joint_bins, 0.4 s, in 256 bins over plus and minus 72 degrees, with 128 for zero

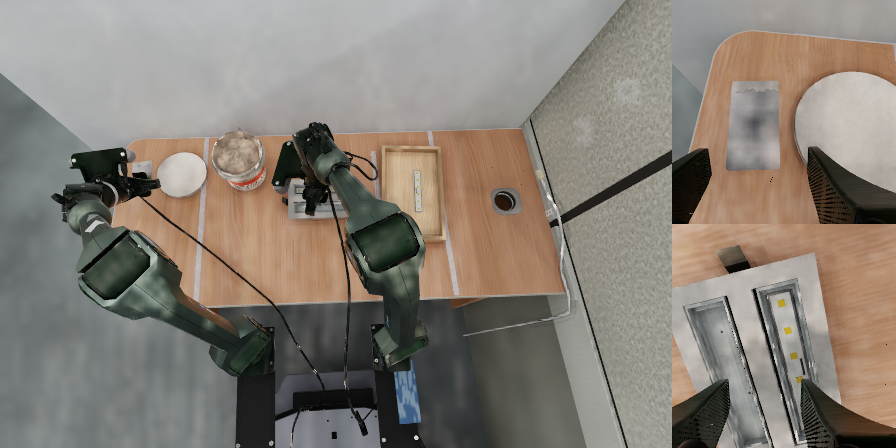R joints 23 111 -82 -1 66 -52, 343 3 64, -1 0 -100, 97 -23 -1, 44. L joints 46 114 -76 -41 35 69, 378 444 68, 59 8 -80, 13 -99 -1, 63. Camera -12 -22 850, 33 -1 -94, -3 -100 1

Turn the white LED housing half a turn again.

128 131 126 130 130 210 112 128 128 128 128 128 128 164
